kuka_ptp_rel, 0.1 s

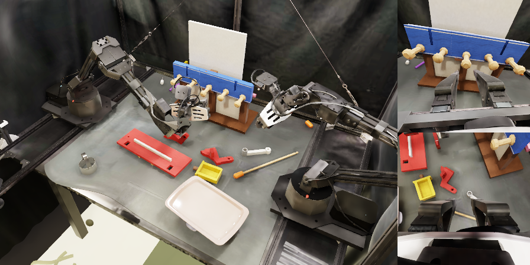R joints -17 -55 52 -1 58 0, 64 -266 214, 18 55 -82, 96 -28 2, 24. L joints -7 41 -5 80 96 -137, 157 1 143, 99 6 -8, 7 -98 18, 32. Camera -682 -461 855, 64 36 -68, 49 -87 0

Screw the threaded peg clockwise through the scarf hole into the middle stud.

R: GRIP(24.9)
L: PTP_REL {A1 -0.07, A2 -0.15, A3 0.74, A4 1.02, A5 0.25, A6 -5.07}
L: GRIP(33.2)
